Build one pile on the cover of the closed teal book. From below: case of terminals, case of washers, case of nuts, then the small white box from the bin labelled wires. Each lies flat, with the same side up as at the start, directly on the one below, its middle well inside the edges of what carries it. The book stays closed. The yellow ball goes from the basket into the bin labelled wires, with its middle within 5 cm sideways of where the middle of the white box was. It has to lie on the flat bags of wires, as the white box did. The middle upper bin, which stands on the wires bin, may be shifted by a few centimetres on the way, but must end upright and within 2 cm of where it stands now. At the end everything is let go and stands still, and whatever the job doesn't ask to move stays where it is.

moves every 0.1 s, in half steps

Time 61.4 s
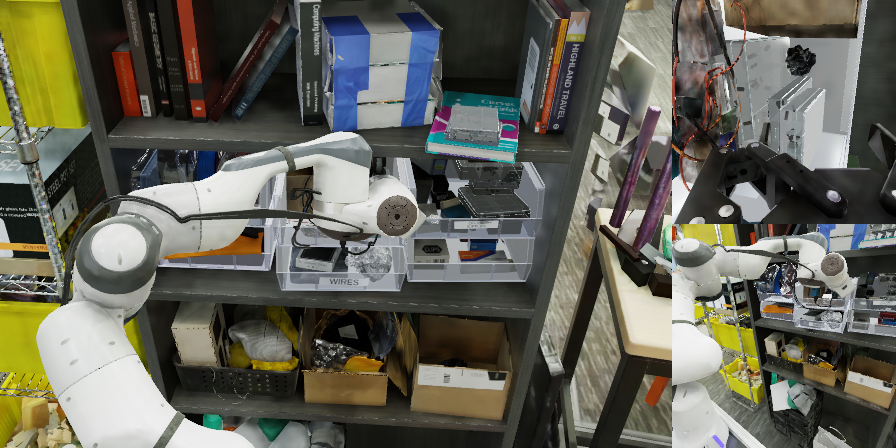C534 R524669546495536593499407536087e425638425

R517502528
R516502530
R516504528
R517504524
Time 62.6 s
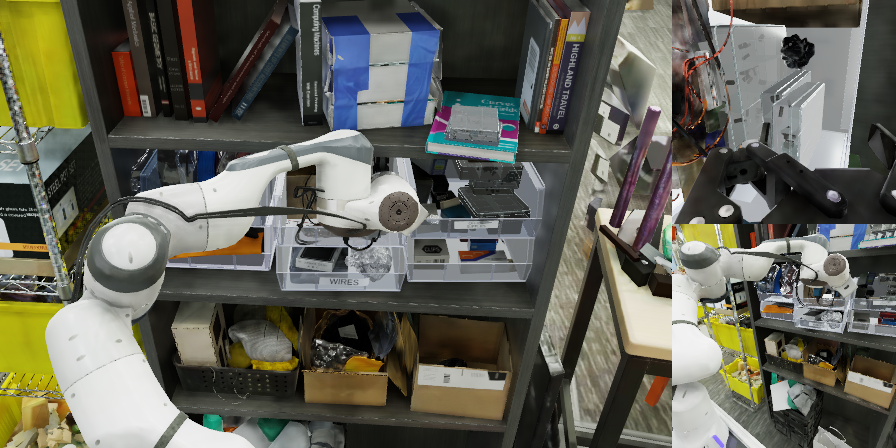C534 R526670550497536593500407536087e428640427

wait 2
R499496497
R499496497
R499496497
R499496497
R499496497
R499496497
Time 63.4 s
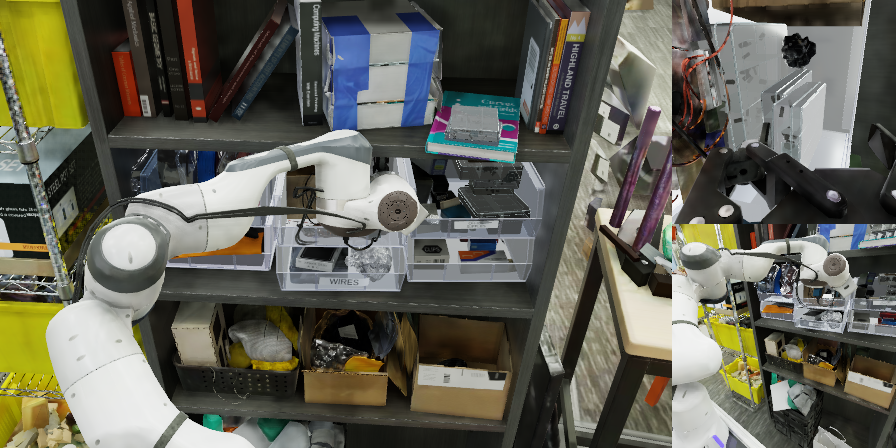C534 R526670551497537593499407537087e427641428

R499498497
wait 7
R497492496507500499500
R497484496513500500500
R496482494518500500500
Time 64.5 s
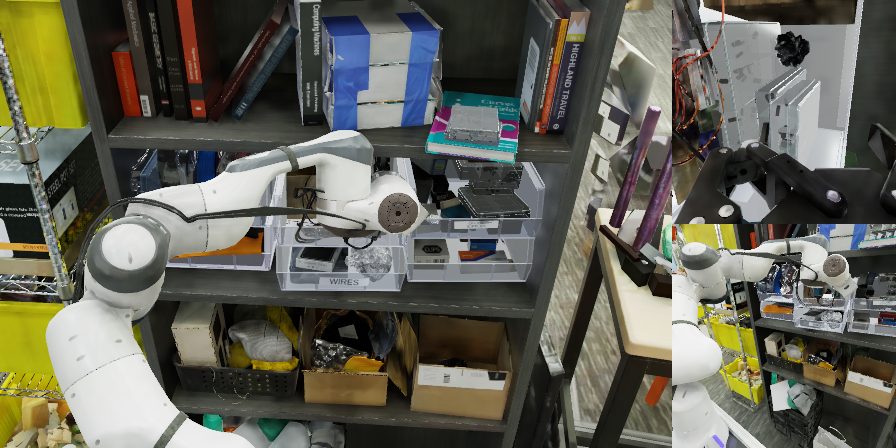C534 R527668551498533594500406533087e427641428

R495482491517498497500
R494488490512498497460
R491494491508496497460
R490496493505496498460
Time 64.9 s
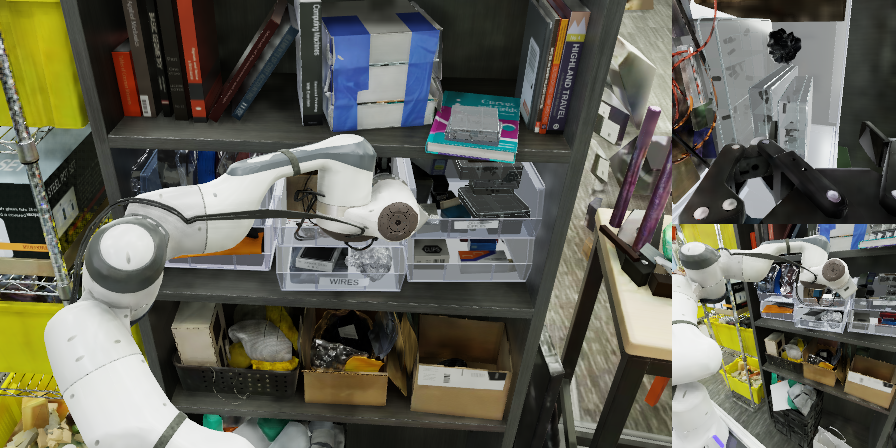C534 R527667550499529596501404529070e427640427

R489496495505496498460
R488496497504496497460
R490498497504496497460
R490498497504496497460
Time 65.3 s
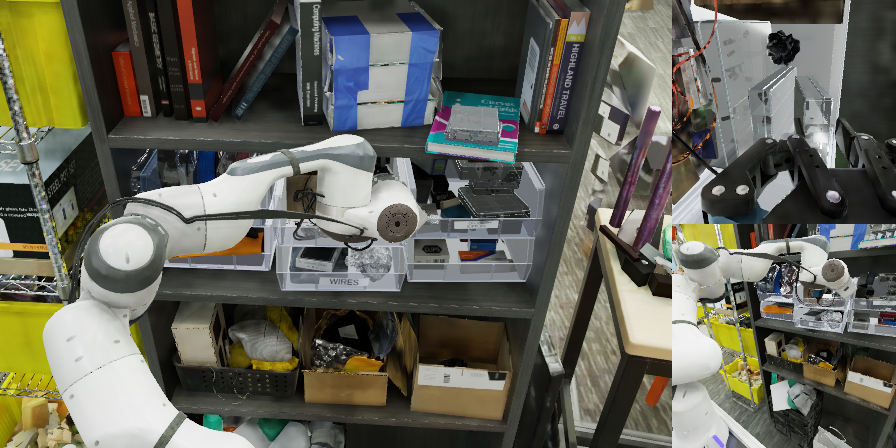C534 R527667550498528596500404528030e427640427

R494498499503496499465
R496500498503498499475
R500498500502498501476
R500496500500500500476
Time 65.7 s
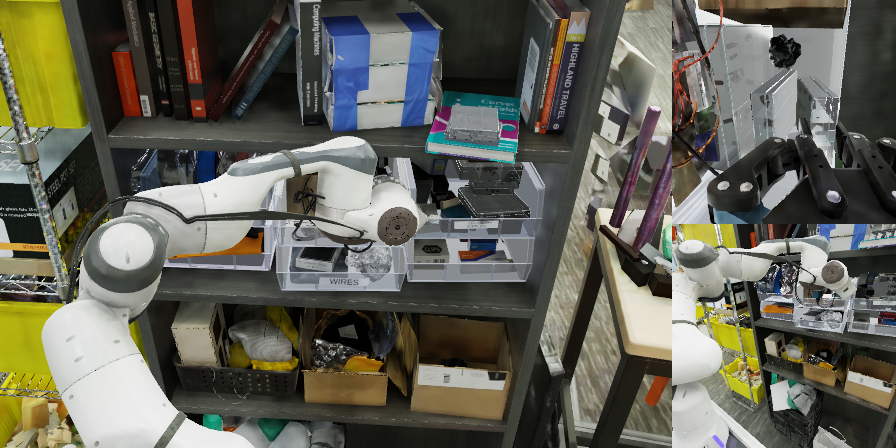C534 R526667550497527596499404527024e427639426

hold
hold
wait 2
R501492498507500499490
R501486494515500501490
